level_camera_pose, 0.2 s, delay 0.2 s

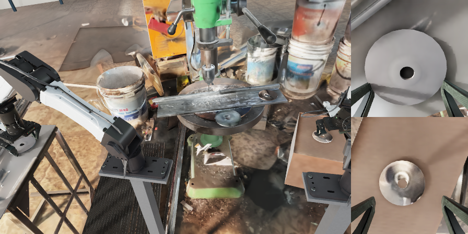R 614 792 801, -2 95 31, 100 1 3, 97. L -667 595 668, -18 98 7, 39 0 92, 95. Camera 1065, -7 61 79, 99 11 0
R653698450498595531600501503097 L333649417482598507539500592095

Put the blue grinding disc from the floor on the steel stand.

R654697451498595533600501503098 L334650417483598508539499592076
